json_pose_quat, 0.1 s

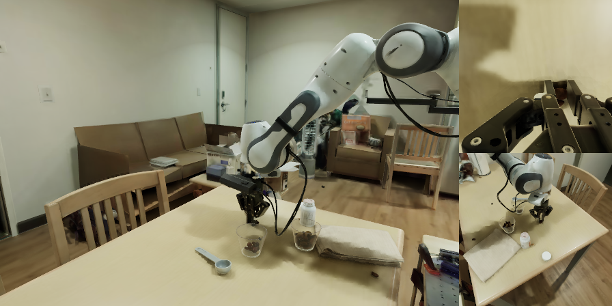R 637 -17 13, 1 -1 -100, 97 -24 1, 19. Camera 226 758 471, 53 -81 -24, -84 -55 0
{"arm": {"position": [0.637, -0.017, 0.013], "rotation": [0.004, 0.786, 0.618, 0.001], "gripper": 0.019}}

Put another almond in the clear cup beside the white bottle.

{"arm": {"position": [0.633, -0.017, 0.014], "rotation": [0.001, 0.785, 0.619, -0.005], "gripper": 0.000}}
